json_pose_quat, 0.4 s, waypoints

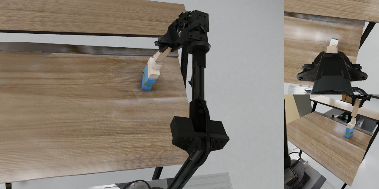R 406 -50 230, 21 4 -98, 15 -99 -1, 28. Camera -2 249 797, 40 -31 -86, -13 -95 28
{"arm": {"position": [0.406, -0.050, 0.230], "rotation": [0.010, -0.992, -0.073, -0.104], "gripper": 0.028}}

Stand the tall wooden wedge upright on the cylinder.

{"arm": {"position": [0.406, -0.055, 0.229], "rotation": [0.011, -0.992, -0.064, -0.104], "gripper": 0.015}}
